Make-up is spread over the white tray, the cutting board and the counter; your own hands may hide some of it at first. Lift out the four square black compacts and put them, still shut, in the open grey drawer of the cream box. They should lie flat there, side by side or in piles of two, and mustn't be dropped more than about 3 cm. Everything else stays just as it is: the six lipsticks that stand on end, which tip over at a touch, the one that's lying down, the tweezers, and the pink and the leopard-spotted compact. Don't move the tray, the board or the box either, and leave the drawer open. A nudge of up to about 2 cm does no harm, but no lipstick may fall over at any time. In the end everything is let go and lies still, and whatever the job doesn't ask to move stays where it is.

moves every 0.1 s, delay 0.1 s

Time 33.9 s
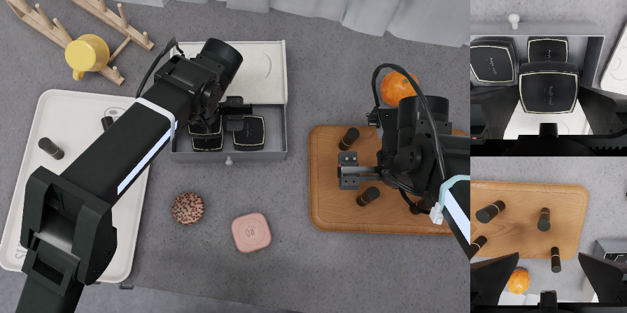C573 R561687300499598521400500497089 L485697330497598518400498498067

R499498501 L500498502
L500498502
L500498502
L500498502
hold
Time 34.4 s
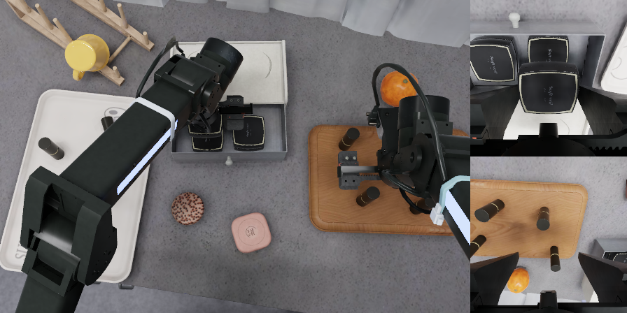C573 R561686300499598521400499497089 L485697330498598519400498498067

hold
hold
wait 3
L500508497
L500516494
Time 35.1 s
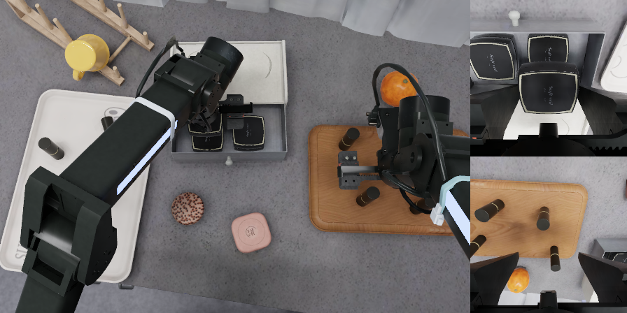C573 R561686300499598521400499497089 L485697330497598519400498498067

L500527495
L502531501
L502528504
L500526501
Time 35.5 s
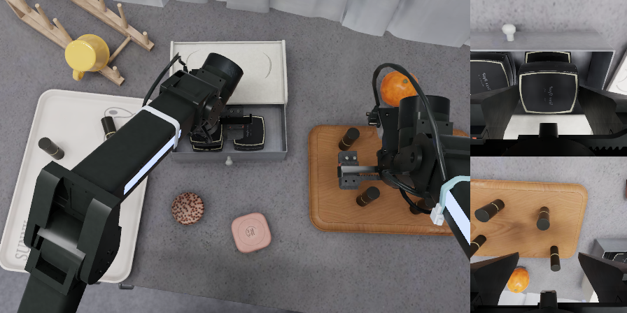C573 R561686300499598521400499497089 L485706328497598519400497498067

L500515501
L500508502
L499504501500501500514
L499503500500501500512
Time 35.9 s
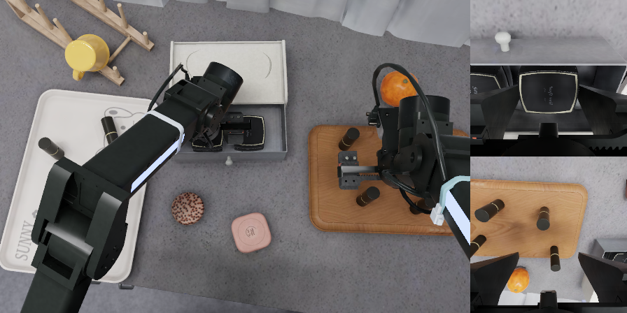C573 R561686300499598521400499497089 L486712329497598519400498498068

L499502500500500500509
L499502500
L498502499
L498502499
L499493499
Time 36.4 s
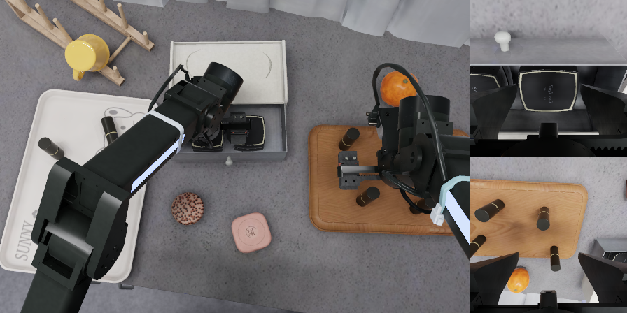C573 R561686300499598521400499497089 L486712329497598519400498498077

L499483500
L497464500
L496450501
L486455498500500500512
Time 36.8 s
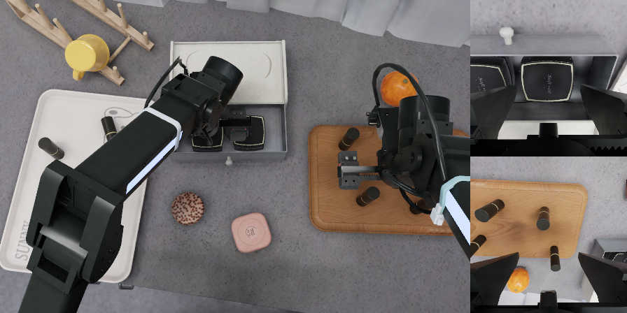C573 R561686300499598521400499497089 L485704329497598519400498498077

L476467495499500500512
L468480494498501501507
L465484495
L465487495
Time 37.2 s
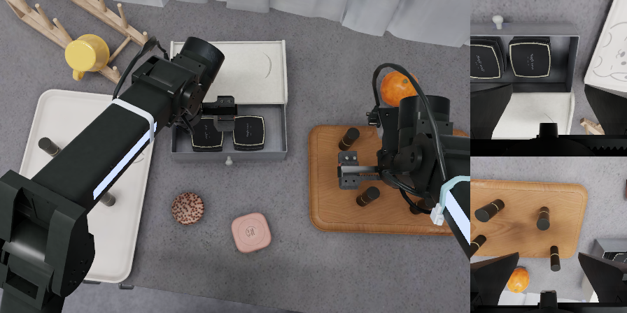C573 R561686300499598521400499497089 L477692328496598519400497497088

L467489494
L467491495
L466492496
L466493496
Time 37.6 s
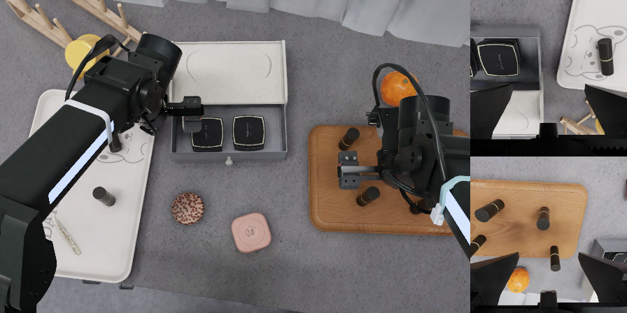C573 R561686300499598521400499497089 L463688325496598518400496497088

L466493496
L466493496
L466492496
L480494497
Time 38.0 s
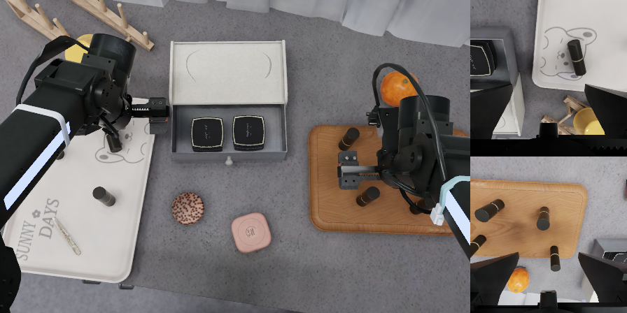C573 R561686300499598521400499497089 L449686324496598518400497497088

L483495497
L483496496501501499500
L479495497
L487496499
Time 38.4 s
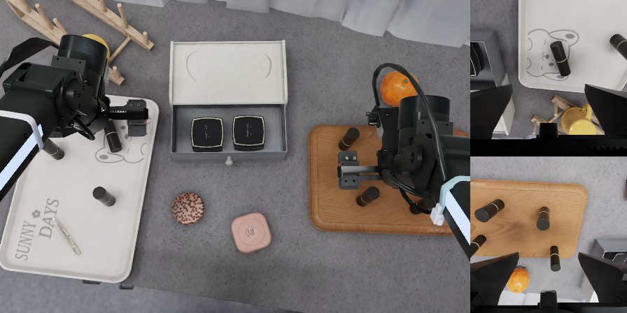C573 R561686300499598521400499497089 L441685322496598518400497497088

L491497499
L492497498
L491496498
L491496499
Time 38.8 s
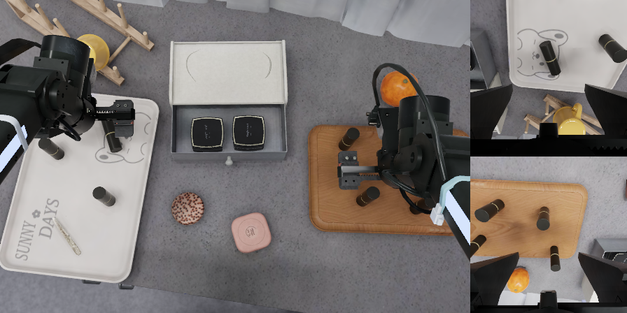C573 R561686300499598521400499497089 L437684322496598519400496497088

L493497499
L496498499
L496498499
L495497498
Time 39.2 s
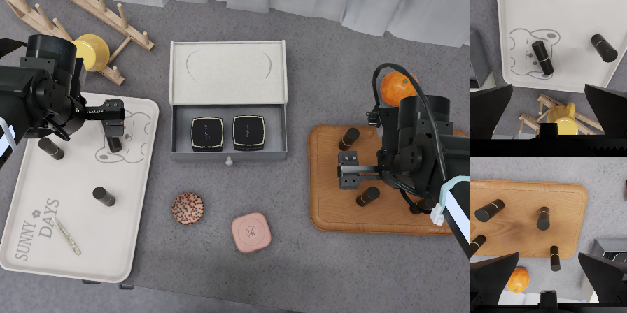C573 R561686300499598521400499497089 L433683322496598519400496496088

L496497499
L498498499
hold
L502498500
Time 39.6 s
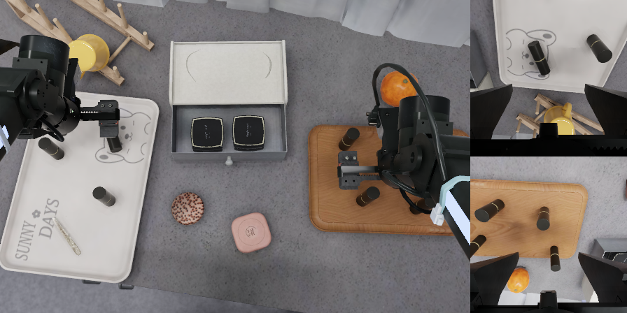C573 R561686300499598521400499497089 L432683321496598519400496496088

L502498500
L502498500
L502498500
L502498500
L502498500
L502498500
L502498500
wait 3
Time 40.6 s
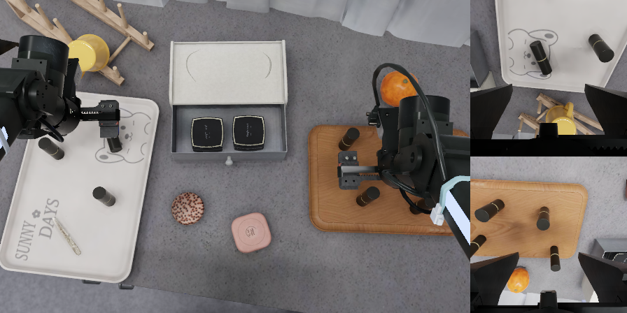C573 R561686300499598521400499497089 L432683321497598519400497497088

hold
hold
hold
hold
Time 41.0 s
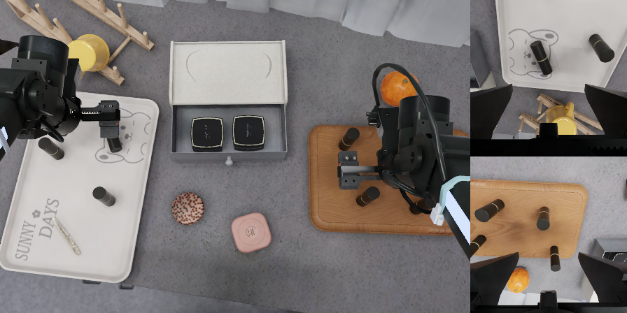C573 R561686300499598521400499497089 L432683321497598519400498497088

hold
hold
hold
hold
